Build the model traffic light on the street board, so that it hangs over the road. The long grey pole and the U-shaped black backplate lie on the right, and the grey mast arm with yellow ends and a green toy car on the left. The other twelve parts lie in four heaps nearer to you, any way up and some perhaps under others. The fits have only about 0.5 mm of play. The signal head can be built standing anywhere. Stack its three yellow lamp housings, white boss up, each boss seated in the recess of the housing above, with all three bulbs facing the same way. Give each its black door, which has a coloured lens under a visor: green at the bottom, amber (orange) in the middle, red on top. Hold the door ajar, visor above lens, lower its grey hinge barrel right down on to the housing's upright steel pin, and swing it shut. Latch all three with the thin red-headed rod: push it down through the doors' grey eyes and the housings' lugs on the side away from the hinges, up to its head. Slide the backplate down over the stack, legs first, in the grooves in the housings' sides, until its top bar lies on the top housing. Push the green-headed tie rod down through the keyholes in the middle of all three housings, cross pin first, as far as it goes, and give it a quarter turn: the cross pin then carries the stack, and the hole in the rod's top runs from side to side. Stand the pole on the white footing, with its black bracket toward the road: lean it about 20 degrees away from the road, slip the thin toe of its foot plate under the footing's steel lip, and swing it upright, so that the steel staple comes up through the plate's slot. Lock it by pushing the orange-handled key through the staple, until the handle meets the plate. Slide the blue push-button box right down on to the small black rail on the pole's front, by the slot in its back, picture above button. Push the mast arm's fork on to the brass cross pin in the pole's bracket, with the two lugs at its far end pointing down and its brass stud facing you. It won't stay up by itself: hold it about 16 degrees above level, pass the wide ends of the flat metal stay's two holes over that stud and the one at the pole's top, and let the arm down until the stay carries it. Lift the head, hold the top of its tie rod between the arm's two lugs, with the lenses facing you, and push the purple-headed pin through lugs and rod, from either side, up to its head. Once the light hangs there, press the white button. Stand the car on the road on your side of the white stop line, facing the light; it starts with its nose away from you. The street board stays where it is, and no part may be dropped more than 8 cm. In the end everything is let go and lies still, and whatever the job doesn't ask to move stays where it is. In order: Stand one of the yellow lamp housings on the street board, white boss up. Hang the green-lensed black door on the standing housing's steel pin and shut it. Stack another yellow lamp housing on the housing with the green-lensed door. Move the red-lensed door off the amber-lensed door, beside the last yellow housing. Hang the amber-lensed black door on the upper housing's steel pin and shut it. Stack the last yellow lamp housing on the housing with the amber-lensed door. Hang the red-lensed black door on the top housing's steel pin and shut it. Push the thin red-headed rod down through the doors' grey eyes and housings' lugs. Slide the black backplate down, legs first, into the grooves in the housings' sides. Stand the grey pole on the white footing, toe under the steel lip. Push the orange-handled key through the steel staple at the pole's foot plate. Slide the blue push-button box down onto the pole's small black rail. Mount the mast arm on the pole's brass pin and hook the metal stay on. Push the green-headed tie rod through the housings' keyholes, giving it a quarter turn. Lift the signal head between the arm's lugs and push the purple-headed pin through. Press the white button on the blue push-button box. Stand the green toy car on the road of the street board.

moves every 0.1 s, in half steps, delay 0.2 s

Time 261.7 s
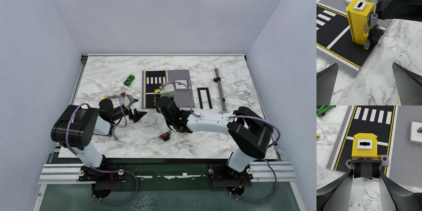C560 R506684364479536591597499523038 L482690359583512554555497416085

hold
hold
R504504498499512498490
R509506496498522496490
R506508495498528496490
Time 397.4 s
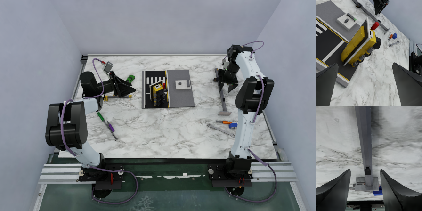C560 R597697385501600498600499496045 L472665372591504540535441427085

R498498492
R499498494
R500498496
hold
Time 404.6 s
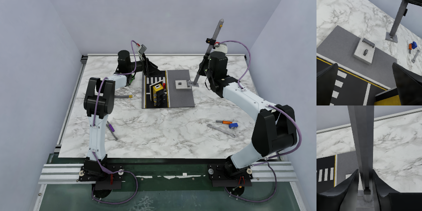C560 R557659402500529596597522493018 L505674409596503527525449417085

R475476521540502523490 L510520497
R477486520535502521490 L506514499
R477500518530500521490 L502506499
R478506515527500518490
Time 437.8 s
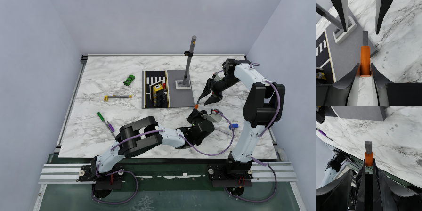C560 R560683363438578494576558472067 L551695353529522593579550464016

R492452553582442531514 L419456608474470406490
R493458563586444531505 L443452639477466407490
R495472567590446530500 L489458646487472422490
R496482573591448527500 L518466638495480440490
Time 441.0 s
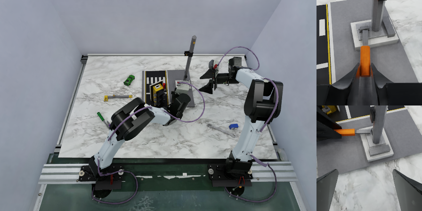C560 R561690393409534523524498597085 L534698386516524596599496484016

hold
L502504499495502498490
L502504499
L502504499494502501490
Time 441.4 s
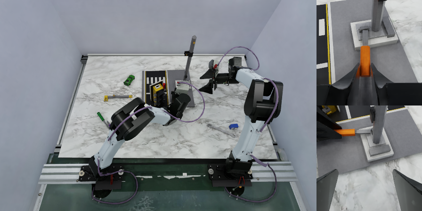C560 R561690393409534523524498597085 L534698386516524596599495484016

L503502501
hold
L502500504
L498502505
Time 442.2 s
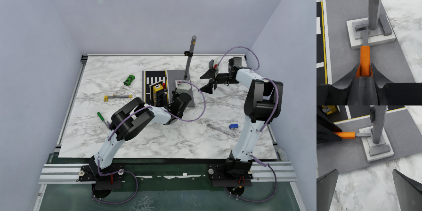C560 R561690393409534523524498597085 L535699386518527595598495483016

L493506508
L492506506
L492506506
L492506506
L494506505
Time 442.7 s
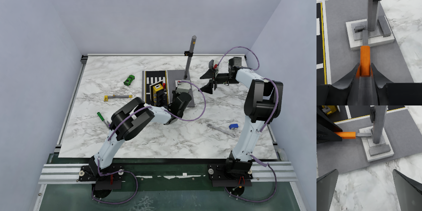C560 R561690393409534523524498597085 L535698386518527595598494483016

L496506502
L500506500
L500506500
L500506500
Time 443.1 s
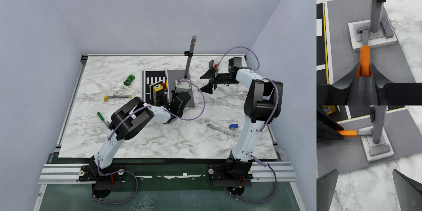C560 R561690393409534523524498597085 L535698387518527595598494483016

L500506500
L500504500
hold
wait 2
L498500501
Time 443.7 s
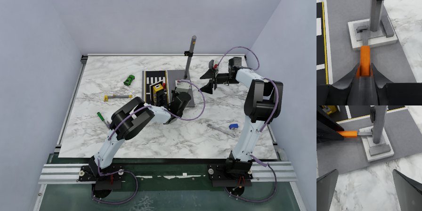C560 R561690393409534523524498597085 L535699387518527595598495483016

L495500503
L492500502
L490500503
L489500501
L489500501
L489500501
L489500501
L488500499
L489500501
L489500501
L489500501
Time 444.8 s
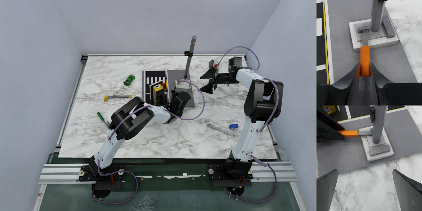C560 R561689393409534523524498597085 L534699387518527595598494483016

L491500500
L491500500
L491500500
L493500499
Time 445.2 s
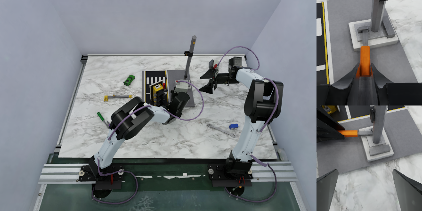C560 R561689393409534523524498597085 L534699387519526595598493482016

L495500498
L495500498
L495500498
L495500498
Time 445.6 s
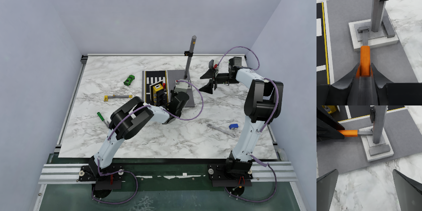C560 R561689393409534523524498597085 L534699387519527594598493482016

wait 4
L497502499498494501490
L496504502498492501490
L498504501498488501490
L499504503498486501490
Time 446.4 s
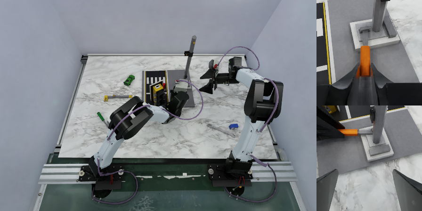C560 R561689393409534523524498597085 L533699387519527594598494482016

L500504504500482500490
L502504504500482500490
L503504507502480499490
L504504509503480496490
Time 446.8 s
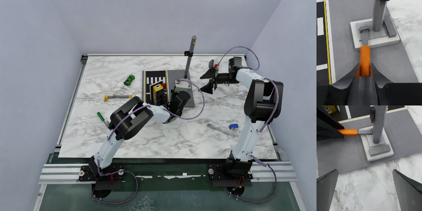C560 R561689393409534523524498597085 L534699387516529594599495485016

L512504512505482493490
L523504511506486490490
L531506509507488488490
L536506505507492488490
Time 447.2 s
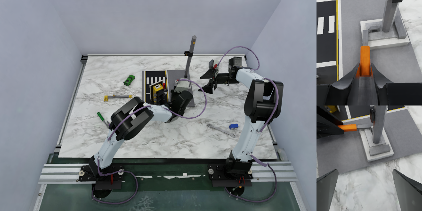C560 R561689393409534523524498597085 L530699388504529596600500495016

L538506504509492487490
L543504501509494487490
L547506501509496487490
L549506501509496487490
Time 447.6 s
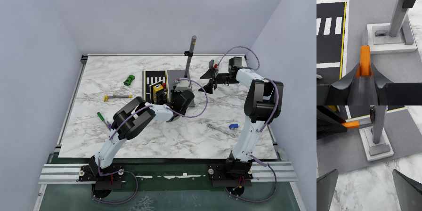C560 R561689393409534523524498597085 L529699389497527596600501503016

L549508501508498485490
L550508498508500485490
L547510497506502486490
L546508498505504487490
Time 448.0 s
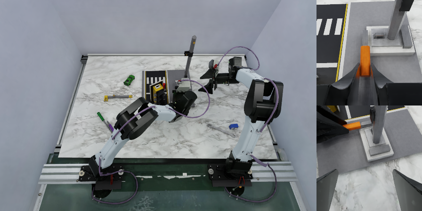C560 R561689393409534523524498597085 L531699390494524597600500506016

L544506499504504485490
L543504497504506485490
L543506497505506487490
L541506498505506487490
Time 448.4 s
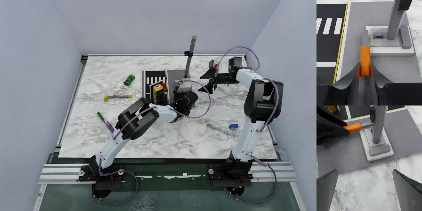C560 R561689393409534523524498597085 L531699390493524597600500508016

L538506497505506487490
L528502498504504489490
L520498499503506492490
L519498498501506493490
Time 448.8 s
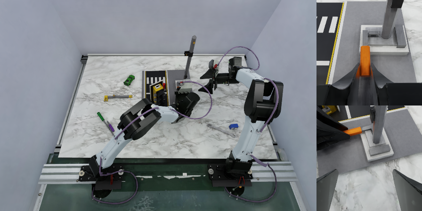C560 R561689393409534523524498597085 L533700390493522597600497508016

L519498498499508494490
L517498498500508496490
L517498498500508496490
L517498498500508496490
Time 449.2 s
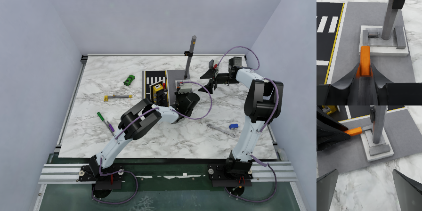C560 R561689393409534523524498597085 L534700390492521597600496509016

L516498497498508496490
L517498498498508496490
L516498497498508496490
L516498497498506496490
L514498497498506496490
L514498497498506496490
L514498497498506496490
L514498497498506496490
L514498497498506496490
L514498497498506496490
L514498497499506498490
L514498497499506498490
L514498497499506498490
L500496500498508496490
L487496500500510496490
L487496500500510496490
L488496499499510498490
L490496498496508502490
L490496498497506504490
L490496489495508504490
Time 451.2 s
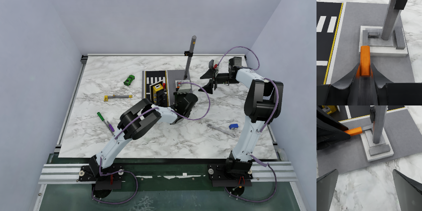C560 R561689393409534523524498597085 L533700390495520598599492507016

L490496480495508504490
L494496470494512505490
L499498461492512506490
L507498463490516507490
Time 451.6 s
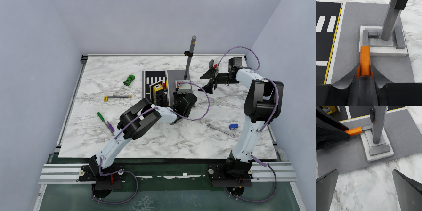C560 R561689393409534523524498597085 L533700390496521598599491506016

L514498469488520508490
L518496473488518508490
L521492479490518507490
L522492481491518504490
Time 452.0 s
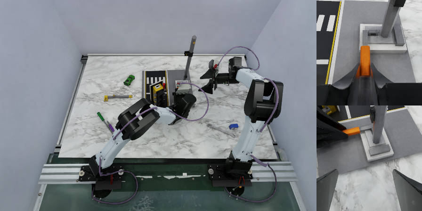C560 R561689393409534523524498597085 L533700389498522598600492503016

L522494481493518503490
L522494481493518503490
L522494481493516503490
L522494481493516503490
L522494481493516503490
L522492481493516503490
L520492481493516503490
L522494481493516503490
L520492481493516503490
L520492481493516503490
L520492481493516503490
L522492481493516503490
L522492481493516503490
L520494481493516503490
L505494488497508504490
L489496496500500504490
L489496496
L491496495
L491496495
L491496495
L491496495
L491496495
L491496491
L492496484
L492496479
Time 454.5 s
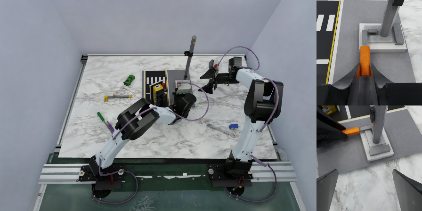C560 R561689393409534523524498597085 L533700388499522597600492503016

L493496477501500506490
L494496474501498506490
L493496472499498507490
L494494474499498507490
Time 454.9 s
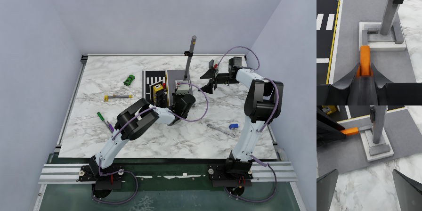C560 R561689393409534523524498597085 L533700387501522598600491501016

L495494476499498507490
L493494481499496507490
L456496501503480510490
L423494524504468513490
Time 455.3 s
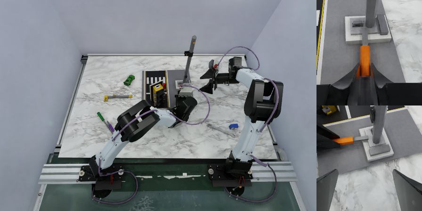C560 R561689393409534523524498597085 L543700380516524596598488487016

L415492530506462513490
L421490530506464513490
L436486520507468510490
L453490509506474508490
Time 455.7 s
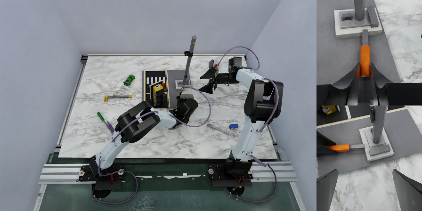C560 R561689393409534523524498597085 L539701382513526596599490489016

L466492503506478508490
L470494503507480505490
L475492503506482504490
L479492503506486504490
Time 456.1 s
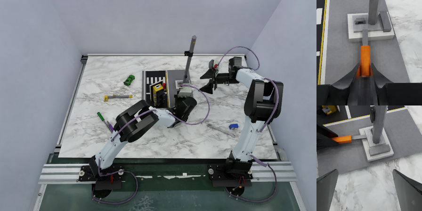C560 R561689393409534523524498597085 L536700383507525596600493494016

L484494503505488502490
L492498502503494501490
hold
L506500499
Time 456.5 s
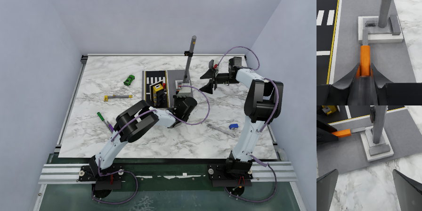C560 R561689393409534523524498597085 L533699383499523597600495502016

L509502500
L509502500
L509502500
L509502500
L508502498
L508502498
L506502499
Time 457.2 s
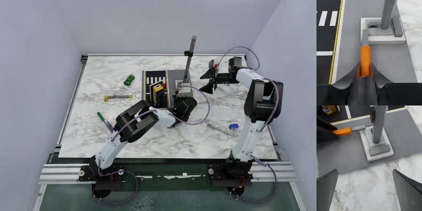C560 R561689393409534523524498597085 L533699383499522597600494502016

L504502500
hold
hold
hold
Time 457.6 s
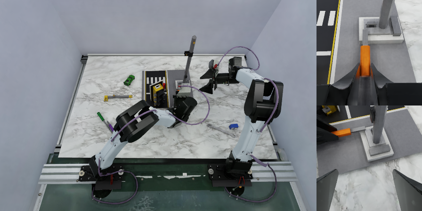C560 R561689393409534523524498597085 L533699383501523597600494501016

hold
L501502502496502502490
L503506501495504503490
L507504501492506502490
L508502503490506503490
L510500506490506503490
L508496512491506500490
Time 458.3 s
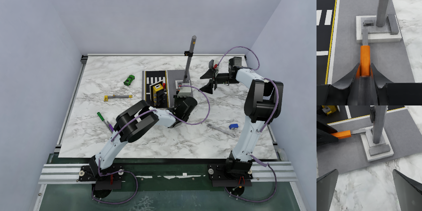C560 R561689393409534523524498597085 L535700383503525597600495498016

L503496516493504499490
L496496520
L493498517
L492500511
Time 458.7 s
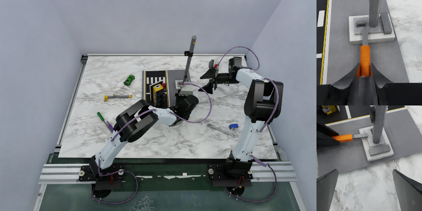C560 R561689393409534523524498597085 L537699384507527596600495494016

L492502506
L493502503
L491502504
L491502504
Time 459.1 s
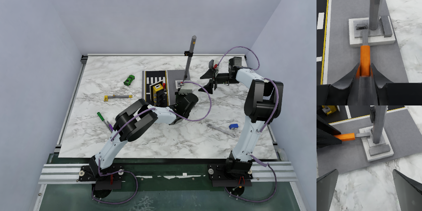C560 R561689393409534523524498597085 L537699385507528596600495494016

L494500505
L494498505
L497496504
hold
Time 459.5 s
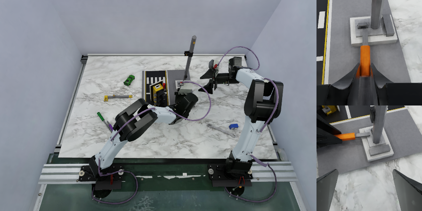C560 R561689393409534523524498597085 L536699386506529596600495495016

hold
hold
hold
L501498502
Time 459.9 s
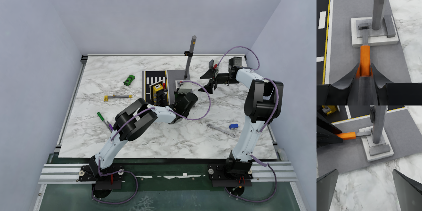C560 R561689393409534523524498597085 L536699386506529596600495495016

L500498504
L501498506
L500498509
L499500507
L498502505
L497504504
